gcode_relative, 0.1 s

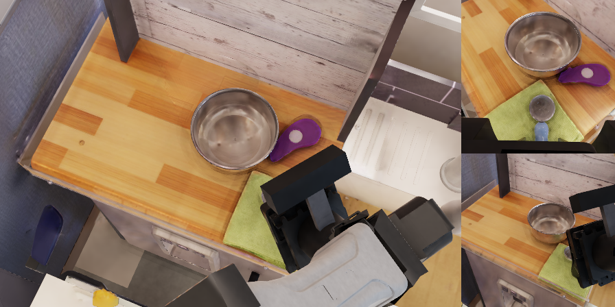R 320 -121 25, 42 57 -71, 79 -61 -2, 40. Camera 147 -102 769, 30 12 -95, 37 -93 0

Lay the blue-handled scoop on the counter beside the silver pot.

G91 G1 X0.0 Y0.0 Z0.0 A0.0 B0.0 C0.0 S37.9
